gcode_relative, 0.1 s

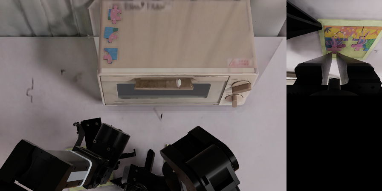R 271 61 12, 23 91 -34, -97 24 0, 0. L 334 100 18, 41 7 -91, -16 99 1, 9. Camera 7 3 1112, 41 -1 -91, -3 -100 0

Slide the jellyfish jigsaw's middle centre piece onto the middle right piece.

T2 G91 G1 X0.2 Y0.1 Z2.6 A0.0 B0.0 C0.0 S20.1
